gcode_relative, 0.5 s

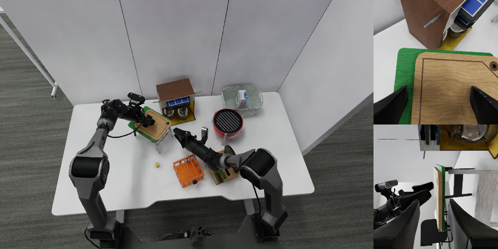R 378 33 160, 72 69 -7, -5 -6 -100, 36. L 458 178 168, 32 -41 -86, -59 -79 16, 80. Camera -97 25 1035, 51 -4 -86, -6 -100 0

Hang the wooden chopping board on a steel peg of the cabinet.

T1 G91 G1 X-13.4 Y4.5 Z-7.9 A-0.1 B0.9 C4.9 S35.7
